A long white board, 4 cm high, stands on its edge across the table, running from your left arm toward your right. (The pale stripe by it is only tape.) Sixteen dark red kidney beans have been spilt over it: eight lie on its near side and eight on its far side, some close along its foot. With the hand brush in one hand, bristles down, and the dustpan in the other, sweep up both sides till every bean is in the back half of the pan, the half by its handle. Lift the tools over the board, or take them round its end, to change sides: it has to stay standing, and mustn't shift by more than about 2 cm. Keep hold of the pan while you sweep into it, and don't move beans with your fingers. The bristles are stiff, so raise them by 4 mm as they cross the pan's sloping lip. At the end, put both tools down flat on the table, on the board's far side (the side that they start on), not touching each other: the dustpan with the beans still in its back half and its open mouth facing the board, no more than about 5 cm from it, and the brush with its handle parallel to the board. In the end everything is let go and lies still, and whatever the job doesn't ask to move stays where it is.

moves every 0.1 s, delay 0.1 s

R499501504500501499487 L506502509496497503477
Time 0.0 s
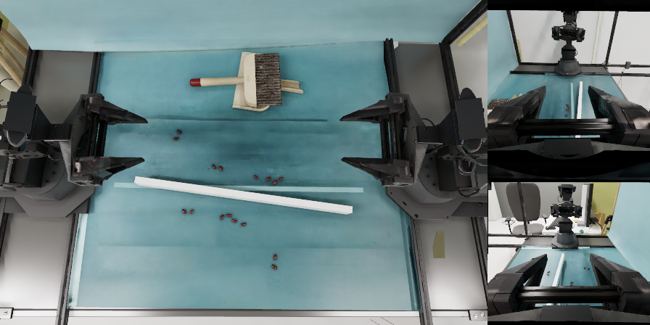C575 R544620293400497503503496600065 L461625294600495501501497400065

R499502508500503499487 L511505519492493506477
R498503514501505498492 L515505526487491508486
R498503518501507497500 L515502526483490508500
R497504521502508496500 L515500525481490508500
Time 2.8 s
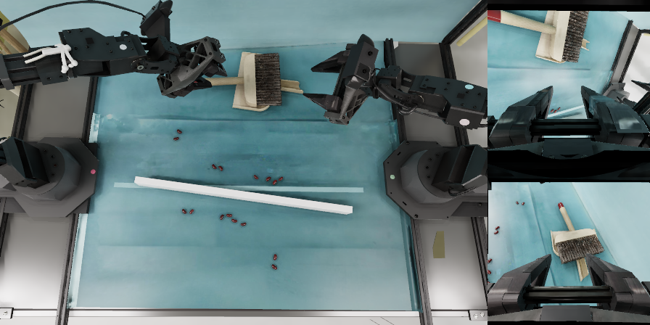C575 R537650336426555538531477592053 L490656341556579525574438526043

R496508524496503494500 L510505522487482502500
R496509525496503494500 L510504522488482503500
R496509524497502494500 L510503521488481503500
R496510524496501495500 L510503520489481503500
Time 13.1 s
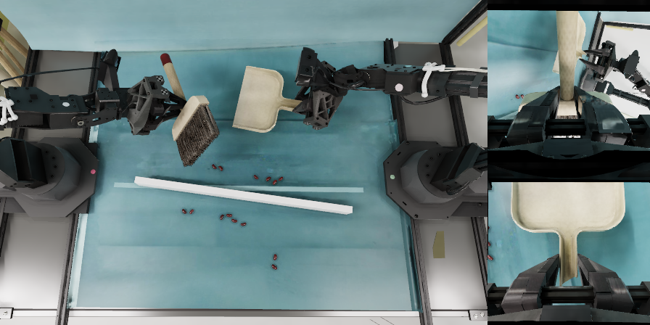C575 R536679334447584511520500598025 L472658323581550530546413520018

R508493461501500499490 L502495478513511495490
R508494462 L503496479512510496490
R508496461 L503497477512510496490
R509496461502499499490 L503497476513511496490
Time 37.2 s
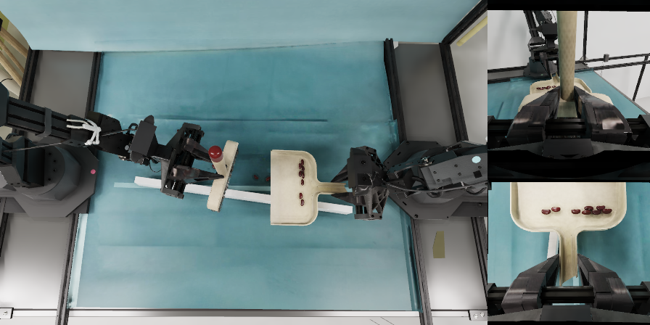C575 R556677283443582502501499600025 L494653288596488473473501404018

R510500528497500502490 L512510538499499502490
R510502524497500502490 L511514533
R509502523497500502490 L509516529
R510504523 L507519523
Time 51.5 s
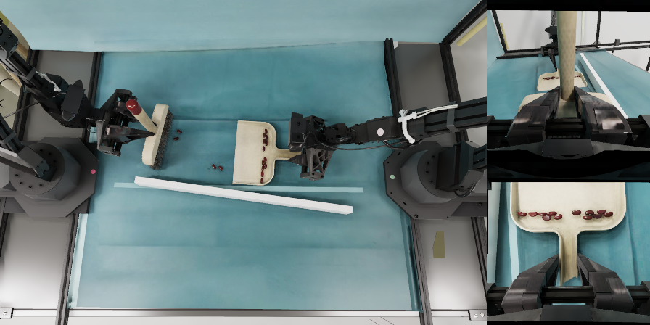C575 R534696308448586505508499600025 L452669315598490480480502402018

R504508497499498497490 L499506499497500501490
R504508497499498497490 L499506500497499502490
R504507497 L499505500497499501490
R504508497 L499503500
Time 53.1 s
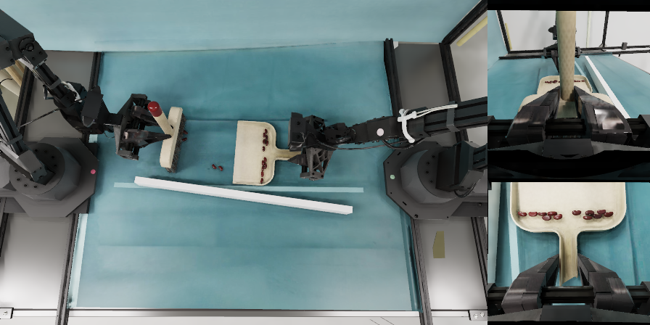C575 R534696308449586504507499600025 L463671314598488486486500401019

R504508497 L541502495499497497490
R504508497 L541503495499497497490
R504508497 L500500500500500500490
R504508497 L500500500500500500490
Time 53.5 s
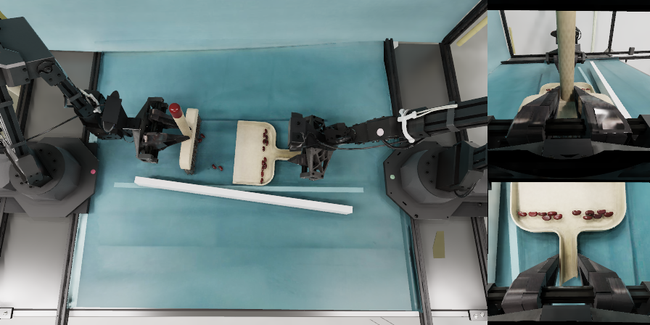C575 R534696308449586504507499600025 L473671313598484488488500401018

R504508497 L494500503
R504508497
R504508497 L500501498
R504508497 L500501498
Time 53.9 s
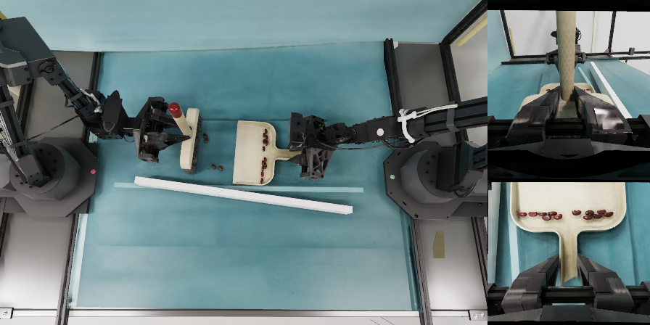C575 R534696308449586504507499600025 L473671314598484489489500401019

R504508497 L500501498
R504508497 L506502497
R504508497 L512503496
R504508497 L519503495
R504508497 L524503492
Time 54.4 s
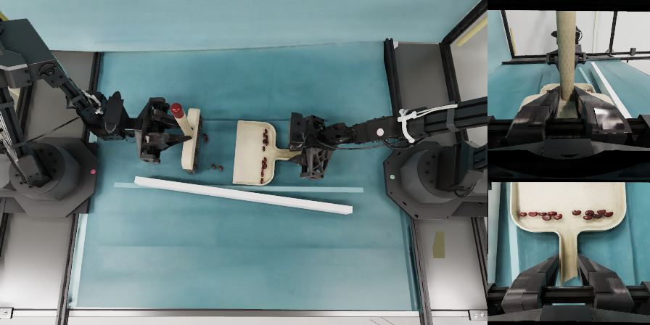C575 R534696308449586504507499600025 L474671313598484490490500401019

R504508497 L529503493499500498490
R504508497 L533503493499499496490
R504508497 L533503494499500495490
R504508497 L531503496499500495490
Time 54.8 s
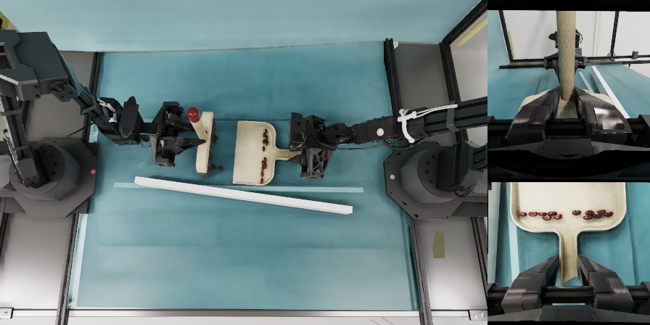C575 R534696308449586504507499600025 L483671311598481491490500400019

R504508497 L528503498499500497490
R504508497 L526503498
R504508497 L524502498
R504508497 L522502498
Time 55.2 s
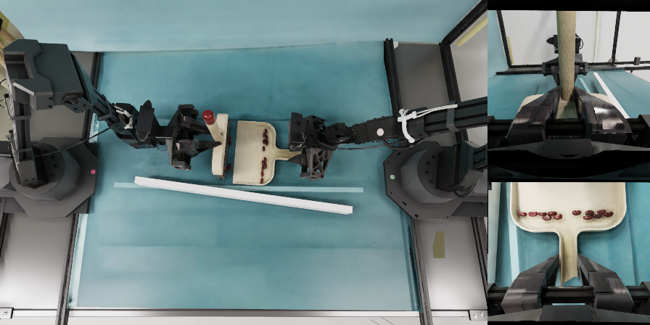C575 R534696308449586504507499600025 L491671310597477491491500400019

R504508497 L521500498
R504508497 L521499498
R504508497 L522499498
R504508497 L523499498
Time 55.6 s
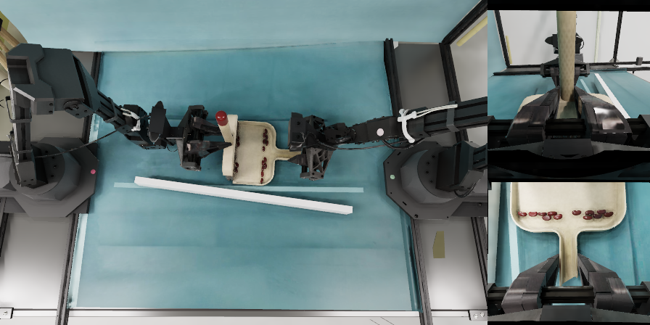C575 R534696308449586504507499600025 L497670310597477491491500400019

R504508497 L527499497500501502490
R504508498 L529501496500501503490
R504508498 L531501496500501504490
R504508498 L532501495500501504490
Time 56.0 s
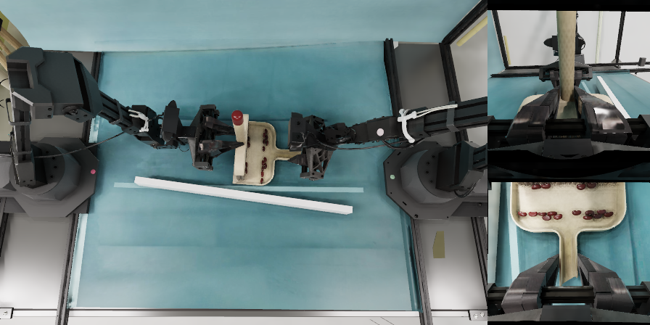C575 R534696308449586504507499600025 L505670310597478491491500400019

R504508497 L530501496500501503490
R504508497 L529500497500501502490
R504508498 L520498499
R504508498 L500500500
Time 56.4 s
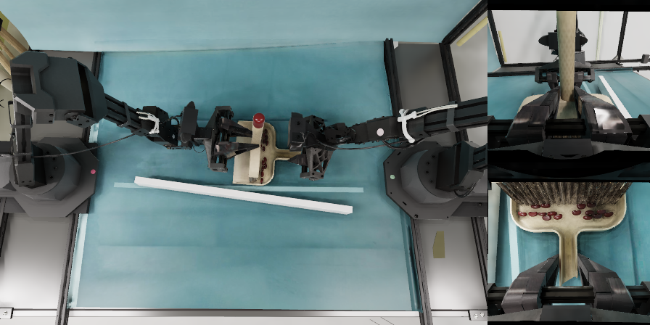C575 R534696308449586504507499600025 L513670309598482491491500400019

R504508498 L500500500
R504508497
R504508497
R504508498
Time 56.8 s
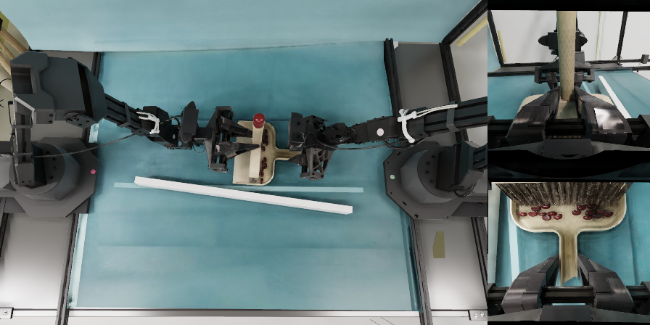C575 R534696308449586504507499600025 L513670309598482490490500400019

R504508498
R504508498
R504508497
R504508497
R504508498
R504508498
R504508498 L494490502501498500490
R504508497 L488480502502497499490
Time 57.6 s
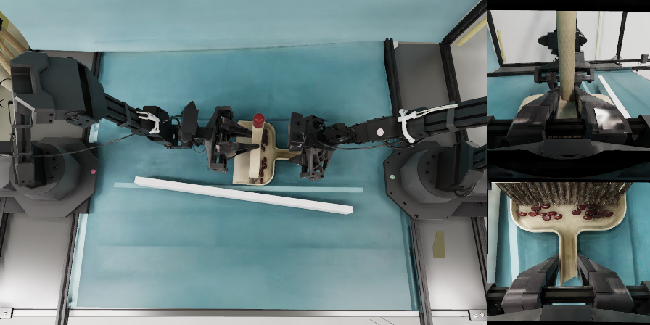C575 R534696308449586504507499600025 L513670308598482490490500401019

R504508497 L480474504506494505490
R504508498 L476469507510491509490
R504508498 L473468509512489511490
R504508498 L471471511512489512490
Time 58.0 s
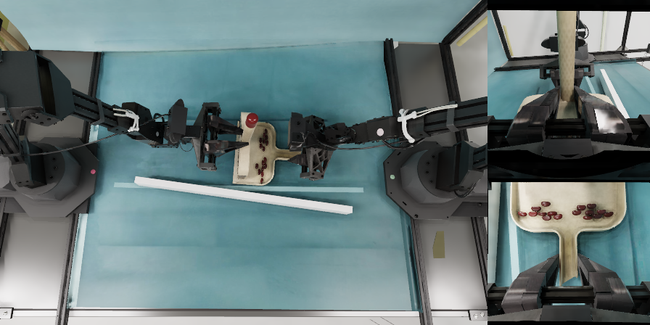C575 R534696308449586504507499600025 L505666309600494496496506400019

R507499500500498498490 L469476512511489514490
R509489504 L467480512511489514490
R512478509500493500490 L469485513509490514490
R511466516502488504490 L472488512507491513490
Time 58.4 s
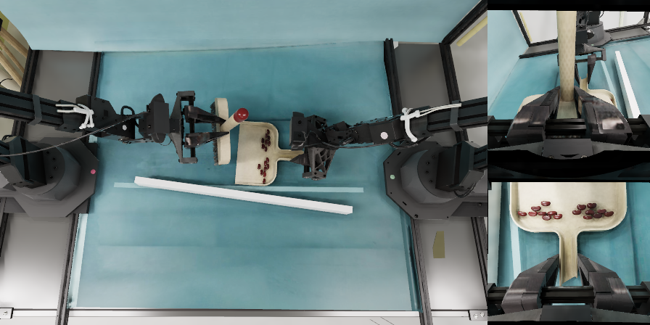C575 R536695307451587502506501600025 L494660313599513509506520402019

R508466518502489505490 L479491510505493510490
R507465518500486505490 L479495510505494511490
R506462518500482505490 L478499511504494514490
R501467516500487506490 L484498509503495511490
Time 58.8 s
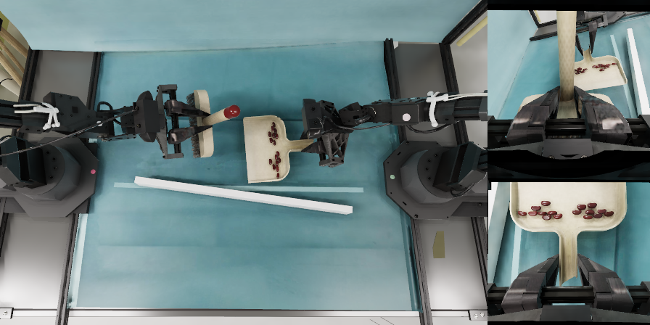C575 R541686312449586493489502599025 L485659317594529518510528404019

R498466517501486506490 L486503510502495512490
R496463516501482505490 L485506511501495515490
R495462518501478504490 L486511512500496518490
R495465519501478504490 L489510512498496518490
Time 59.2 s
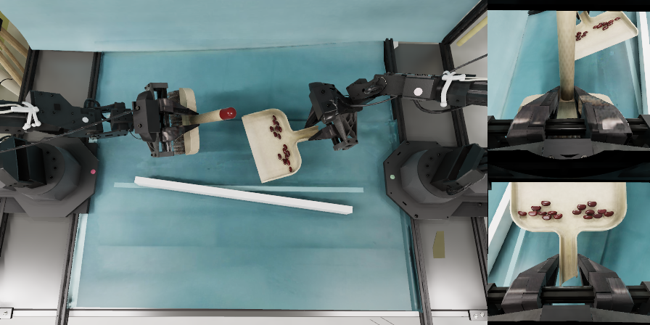C575 R543676317449584481469502595025 L477664319585547523508532405019

R493473515500477503490 L497503510499497513490
R493480512500477503490 L502498508500498507490
R493487510500477503490 L505497506500499506490
R493492509500478503490 L504500507499499508490
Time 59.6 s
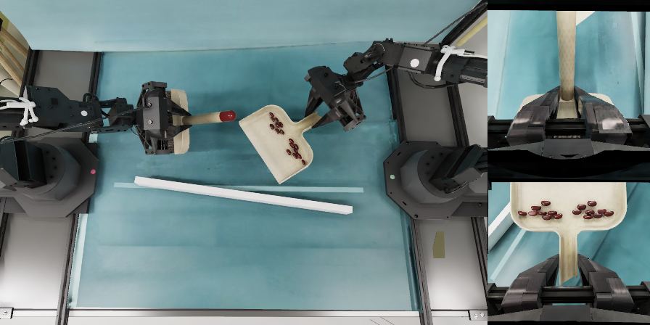C575 R542669320454583467444502583025 L473669321574563523504531405019

R494499507500478502490 L503507507497499513490
R496503507500478502490 L503512508495499516490
R498509505500477502490 L503515507494500517490
R500512505500477503490 L504516506493500518490
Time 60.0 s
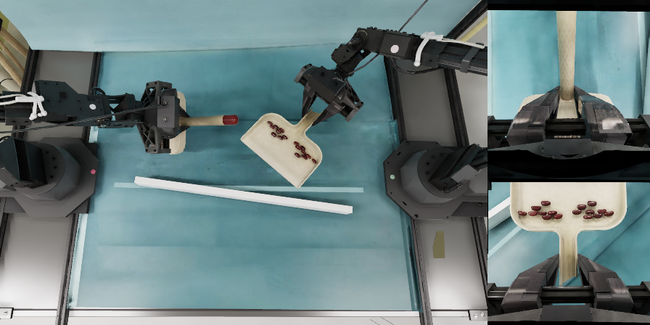C575 R542671321465582454423502564025 L471675322561577520498527404019

R502517504500477503490 L505516505492501518490
R502519502500478503490 L506516504492501517490
R503522500501478502490 L507516504491501517490
R503524499502478502490 L508516504490502517490
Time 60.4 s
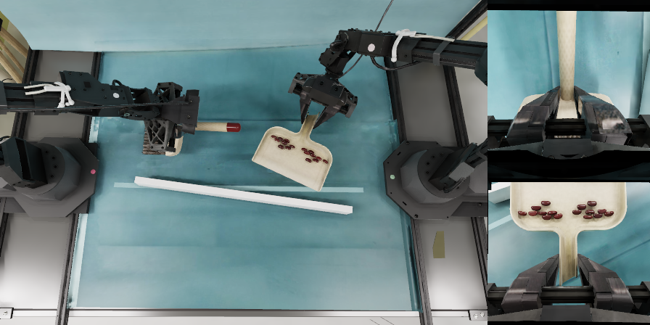C575 R544679322478581446408502540025 L469683322540591511491516402019

R501525496503479501490 L508517504491502515490
R499522495503482501490 L508516504492501511490
R497515497503487502490 L509511504495500507490
R496511499503492502490 L510508504497500503490
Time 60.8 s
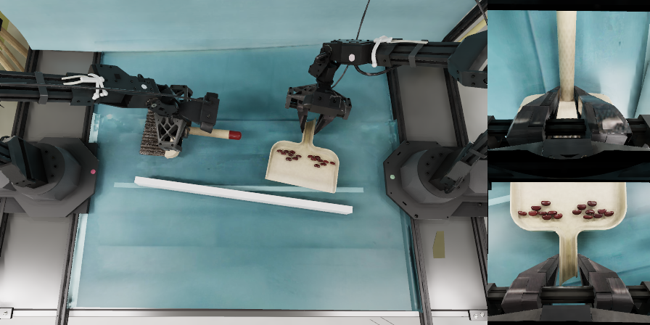C575 R546688320490582444402502519025 L468691322521598500487503401019

R496510499503496502490 L510507504498500501490
R495508499503497502490 L510505504
R497507498502498501490 L509503504499500500490
R498507498 L510502505
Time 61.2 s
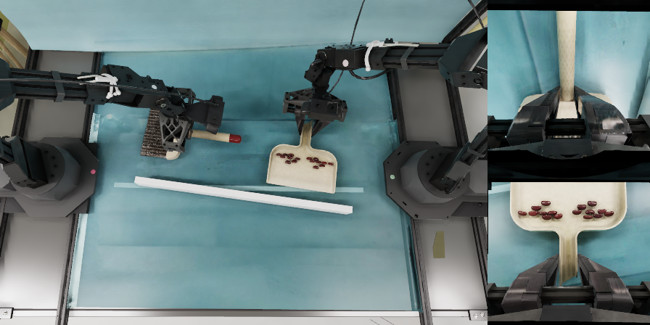C575 R545692320492584446401500515025 L468695322516599497487499401019

R499506498 L510501504500500499490
R499506498 L510502504
R499506497 L511502505500499499490
R498505498 L511501505
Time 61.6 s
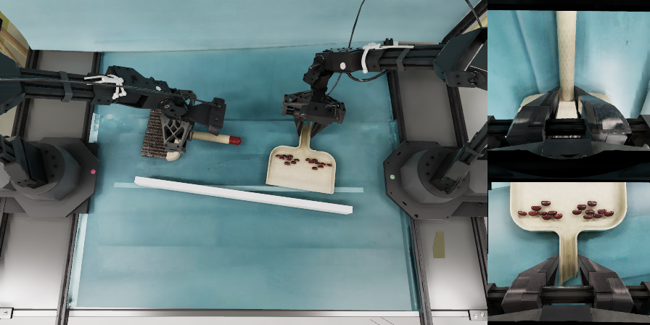C575 R545695320492584447401500515025 L468698322513599496487498401019

R498502498 L510498504
R498501498 L509497504
R498500497 L509497504
R498500497 L509497504
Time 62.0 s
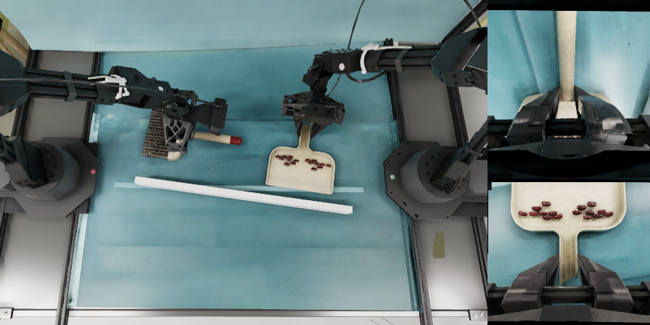C575 R545696320492584447401500515025 L469698322513599496487498401019

R498500498 L508498503
R499500498 L507498503
R499500498 L505497502
R499500498 L504498501
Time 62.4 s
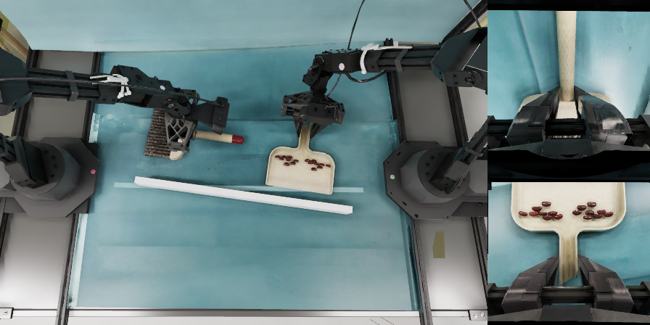C575 R545696320492584447401500514025 L470698322514599496487498401019

L502498501
R499500498
R499500498
R499500498
R499500498
R498498498501499500534 L501499499500501500532
R496495499501499500534 L502498500500501500532
